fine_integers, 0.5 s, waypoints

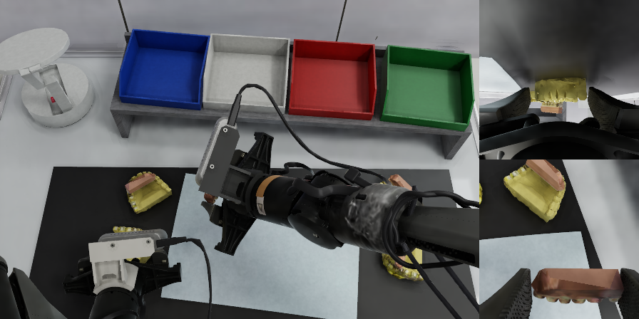R 308 35 129, 47 55 -70, 88 -35 31, 51. L 251 172 33, 80 4 -60, -7 100 -3, 76. Camera 1 -1 770, 48 0 -88, -2 -100 -1
30835,3483,12867,-21759,-16886,-11423,5086,25139,17221,3289,-946,22096,111,7583

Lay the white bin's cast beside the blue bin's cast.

29676,7466,10266,-19766,-15792,-11363,3970,23684,17620,8282,-831,22528,-166,7582
